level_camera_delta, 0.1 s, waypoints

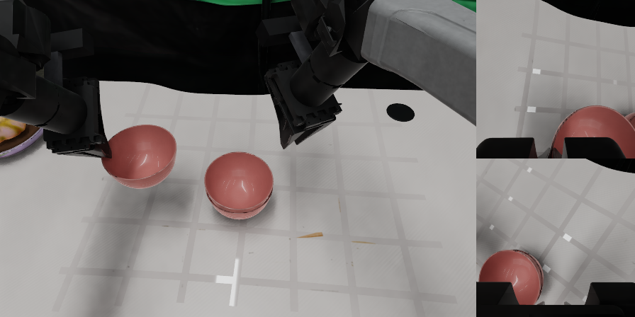R 73 405 371, -34 89 31, 86 17 48, 24. L -225 401 349, 12 83 54, 99 -14 -1, 2. Camera 535, -3 77 64, 100 4 0

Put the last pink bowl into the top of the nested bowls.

R537467487503499503501 L563476504503511498498
